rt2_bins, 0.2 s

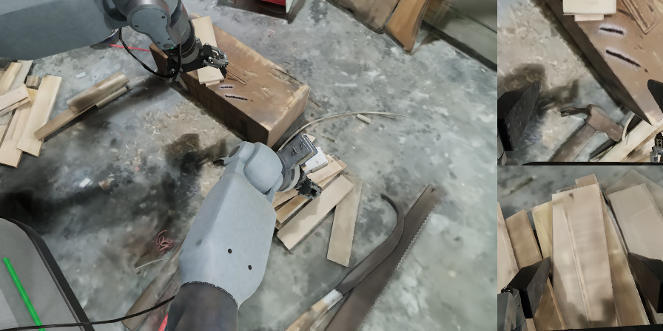R 624 -121 41, 57 -12 -82, -21 -98 0, 71. L 536 174 194, 25 3 -97, 86 -46 21, 90. Camera 310 -242 793, 26 30 -92, 77 -64 0

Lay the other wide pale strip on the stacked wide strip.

0 127 127 127 128 128 128 80 128 128 128 128 128 128 29
